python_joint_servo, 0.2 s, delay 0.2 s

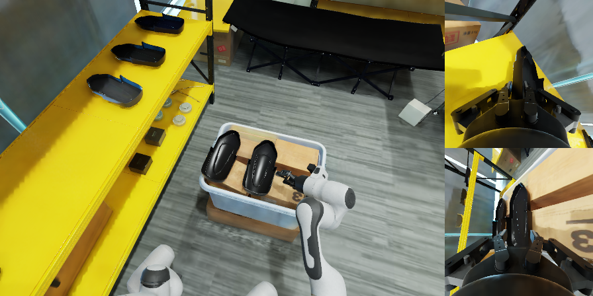R joints 60 -43 -47 -106 7 112 -24, 496 -224 661, 39 68 -62, -1 -67 -74, 55. L joints 70 -41 43 -87 -7 108 -62, -313 602 822, 14 87 -48, 65 29 70, 28. Camera -130 -145 1715, 54 18 -82, 31 -95 0
right.servo_j([1.044, -0.752, -0.827, -1.851, 0.125, 1.946, -0.416])
right.gripper.move(0.055)
left.servo_j([1.225, -0.710, 0.749, -1.512, -0.118, 1.884, -1.077])
left.gripper.move(0.028)

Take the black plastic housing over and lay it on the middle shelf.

left.servo_j([1.240, -0.706, 0.728, -1.531, -0.107, 1.924, -1.067])
left.gripper.move(0.000)
